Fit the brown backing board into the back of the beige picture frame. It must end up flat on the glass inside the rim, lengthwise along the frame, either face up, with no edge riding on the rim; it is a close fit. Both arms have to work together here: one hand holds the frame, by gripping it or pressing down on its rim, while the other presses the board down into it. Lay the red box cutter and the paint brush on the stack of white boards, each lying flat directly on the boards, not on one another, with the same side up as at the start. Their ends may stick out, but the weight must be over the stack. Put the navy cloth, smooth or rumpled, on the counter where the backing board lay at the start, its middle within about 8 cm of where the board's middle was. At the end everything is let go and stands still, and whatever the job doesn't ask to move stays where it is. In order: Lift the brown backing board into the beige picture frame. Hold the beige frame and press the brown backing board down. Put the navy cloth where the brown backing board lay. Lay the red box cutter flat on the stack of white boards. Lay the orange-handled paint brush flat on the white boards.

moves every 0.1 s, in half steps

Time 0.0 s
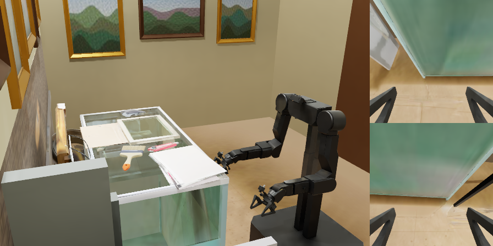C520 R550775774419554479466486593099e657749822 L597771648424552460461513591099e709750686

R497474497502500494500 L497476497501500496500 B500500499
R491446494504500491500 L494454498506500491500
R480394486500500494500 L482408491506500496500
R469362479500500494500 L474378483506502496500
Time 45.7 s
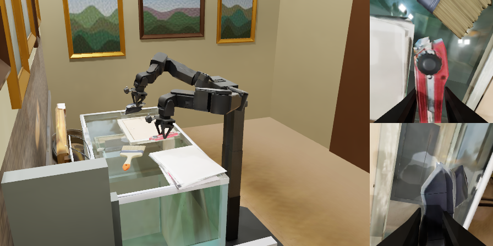C520 R424657771475597502443483580027e461592839 L473660646488599492443500582038e544598621

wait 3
R478498492 L516502485
R455498483496500500490 L535504468
R433498479494502500490 L552506451
R429502480493502497490 L566512439
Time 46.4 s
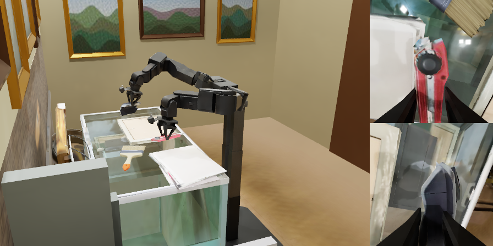C520 R415656768474596500441484579027e460592836 L478660640487599491444500583038e550599620

R433504479493504497490 L562512448
R434502477492502499490 L557512455
R431500474490502498490 L555510456
R426500475490504498490e479508458 L558514453e573508493
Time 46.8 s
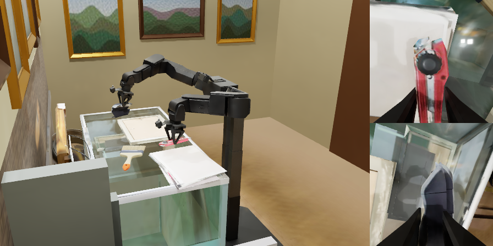C520 R401656764474596495441488580027e456594830 L487662631488599491444500583038e562601617

R426500475492502499490e479508454 L546522464e555510495
R425500478494502500490 L532528478
R425510483493504497490 L526536488
R426510481491504495490 L522538493
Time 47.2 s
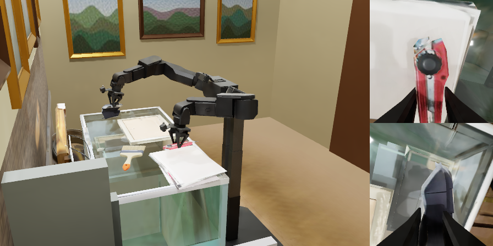C520 R389655759474596491439491579027e453595821 L491664627486599491443500582038e569602616

R426502475490504498490 L521540495
R425500472490506498490 L515536499
R438504460488504498490 L515530501
R444506451487506500490 L515528501
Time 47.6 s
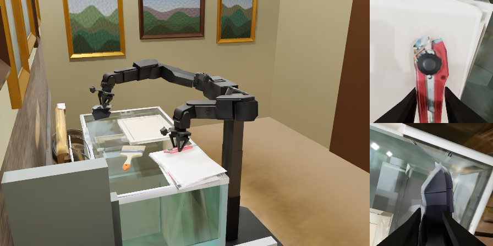C520 R374654751474595485439496579027e449599807 L492669626486599490443501582038e569604616

R452506446489504500490 L515526501
R473508436489506507490 L515522501
R494510431488510510490 L515516501
R512514428491504507490 L515514501
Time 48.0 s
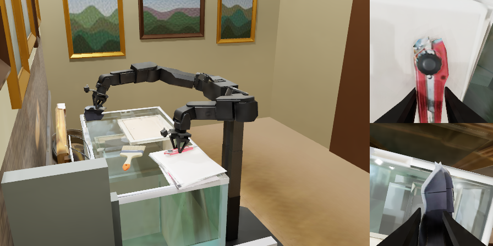C520 R367653740465592480445497584027e447601796 L492671626487599490443501582038e568604616

R534520415493498506490 L515514501503498497519
R547522409493498506490 L511510500503500499519
R554524411494494504490 L506506500503500499518
R553522415494496504490e494522481 L506504502501500498505
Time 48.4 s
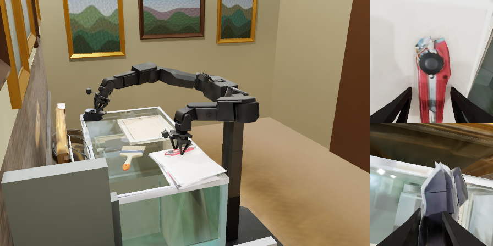C520 R372653727457588479449496586027e447601791 L493672626487599491443500582055e570605616

R553522415494498504490e494526476 L503504503
R557526410492496504490 L501504503
R554522411493496506490 L503486503
R553518415493496506490 L503468503
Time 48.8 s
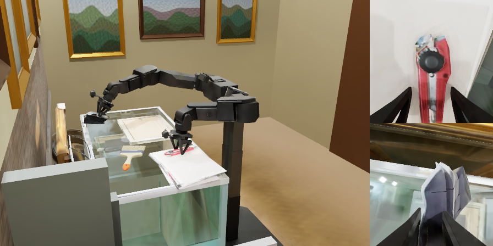C520 R378655713450583476452496588027e447604785 L494671627489599493443500582055e570605616

R549518420494496504490 L497454501
R548528424497496503490 L472436489497492507495
R546532423497496501490 L455428483497484507495
R546540428e500540453 L431448479497476507500
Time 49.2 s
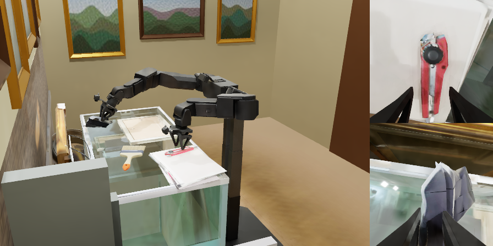C520 R385657699445580475452495588027e448606776 L492664626490599493437499578051e568602616

R539542436e502544456 L409466475496470509500
R526538459495500492490 L434484477498478506500
R517532466498502495490 L440498477499476504500
R514528463 L429494473500468506500
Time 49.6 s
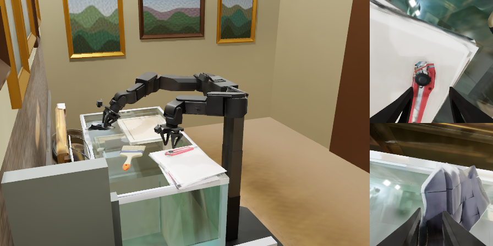C520 R390662690447580474451496587027e449611769 L481663622489599491424497564051e557601618

R519528462 L432492481499478504500
R523534462 L430490482500476504500
R515532467 L426492474500468506500
R510528474 L435496480498476506500
